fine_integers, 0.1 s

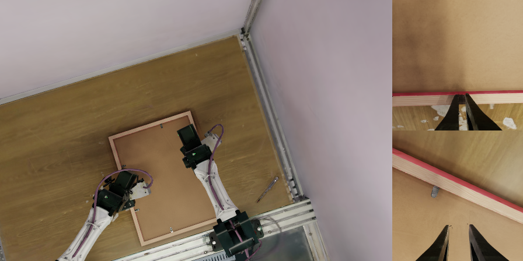R 343 -250 64, 6 3 -100, -90 -42 -7, 13. L 277 42 33, 0 2 -100, -100 -3 0, 0. Camera 331 -248 1233, 8 -2 -100, -29 -96 0
34293,-24953,6436,-26002,16494,-581,1283,27697,4178,3331,-22494,21781,196,0

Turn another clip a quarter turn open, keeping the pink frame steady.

38388,-25488,5420,-22459,21458,-330,1164,27309,4586,1808,-22508,21801,904,0
